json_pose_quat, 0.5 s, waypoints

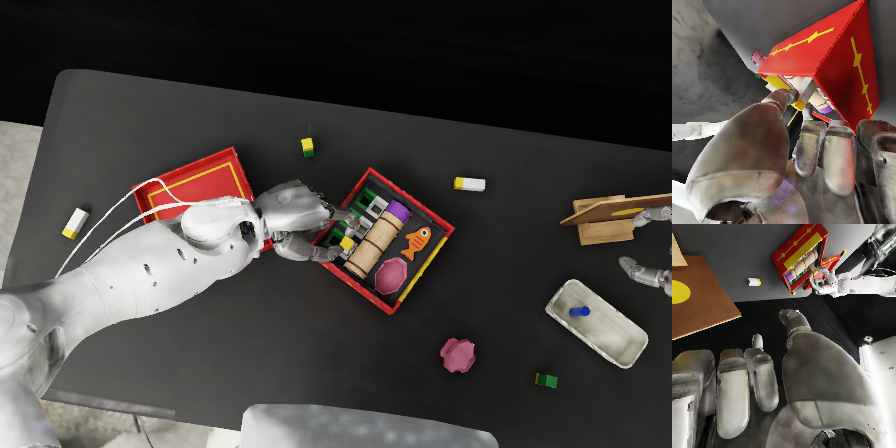R 454 -332 238, 15 62 -77, -97 23 0, 47, tips -54 -66 198, -50 -123 198, -26 -77 96, -8 -80 90, 10 -87 79. L 408 60 89, -19 -67 -72, 95 -31 3, 14, tips -43 84 190, -44 108 192, -25 79 99, -6 81 93, 14 87 84. Camera 257 46 1030, 19 3 -98, 18 -98 0
{"right": {"position": [0.454, -0.332, 0.238], "rotation": [0.267, -0.582, 0.738, 0.213], "gripper": 0.047, "thumb": [-0.054, -0.066, 0.198], "index": [-0.050, -0.123, 0.198], "middle": [-0.026, -0.077, 0.096], "ring": [-0.008, -0.080, 0.090], "little": [0.010, -0.087, 0.079]}, "left": {"position": [0.408, 0.060, 0.089], "rotation": [0.231, 0.753, 0.542, -0.293], "gripper": 0.014, "thumb": [-0.043, 0.084, 0.190], "index": [-0.044, 0.108, 0.192], "middle": [-0.025, 0.079, 0.099], "ring": [-0.006, 0.081, 0.093], "little": [0.014, 0.087, 0.084]}}

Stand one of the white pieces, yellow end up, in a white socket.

{"right": {"gripper": 0.049, "thumb": [-0.053, -0.067, 0.198]}, "left": {"position": [0.407, 0.060, 0.083], "rotation": [0.231, 0.753, 0.541, -0.294], "gripper": 0.000, "index": [-0.043, 0.107, 0.192]}}
